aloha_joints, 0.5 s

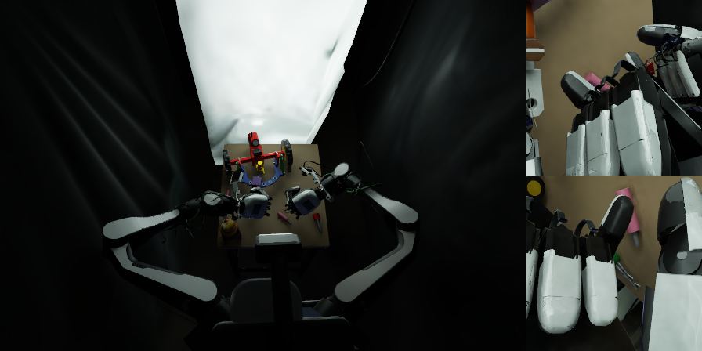R joints -27 -69 86 -107 81 -54, 411 -88 59, 7 8 -99, 66 -75 -1, 25, tips 49 95 61, 51 45 66, 27 74 -2, 39 71 -18, 48 69 -36. L joints 25 -52 46 105 -28 31, 397 64 94, 33 -3 -94, -11 -99 -1, 23, tips 33 -103 64, 36 -44 71, 25 -74 9, 40 -72 -4, 57 -69 -15. Camera -100 38 1163, 49 -1 -87, 1 -100 1
[0.441, -0.916, 0.811, 1.826, -0.482, 0.549, 0.23, 0.033, -0.103, 0.064, 0.036, -0.044, 0.071, 0.025, -0.074, 0.009, 0.040, -0.072, -0.004, 0.057, -0.069, -0.015, -0.463, -1.210, 1.503, -1.875, 1.413, -0.949, 0.26, 0.049, 0.095, 0.061, 0.051, 0.045, 0.066, 0.027, 0.074, -0.002, 0.039, 0.071, -0.018, 0.048, 0.069, -0.036]

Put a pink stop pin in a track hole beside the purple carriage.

[0.441, -0.916, 0.811, 1.826, -0.482, 0.549, 0.28, 0.033, -0.103, 0.064, 0.036, -0.045, 0.071, 0.025, -0.074, 0.009, 0.040, -0.072, -0.004, 0.057, -0.069, -0.015, -0.450, -1.255, 1.493, -1.906, 1.408, -0.968, 0.32, 0.049, 0.095, 0.061, 0.051, 0.046, 0.066, 0.027, 0.074, -0.002, 0.039, 0.071, -0.018, 0.048, 0.069, -0.036]
